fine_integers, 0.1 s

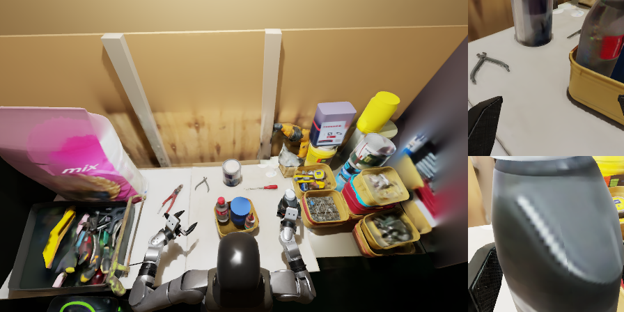R 350 -247 162, 97 -25 -4, -25 -97 2, 72. L 276 220 151, 74 -62 -27, -64 -77 2, 82. Camera -86 24 1065, 62 0 -78, 1 -100 1
35032,-24739,16226,21229,-2403,20359,7241,27575,21958,15117,20858,-7323,15752,8164

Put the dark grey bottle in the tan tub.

33899,-21837,20761,20013,-806,22011,5644,27593,21978,15115,20855,-7333,15735,8220
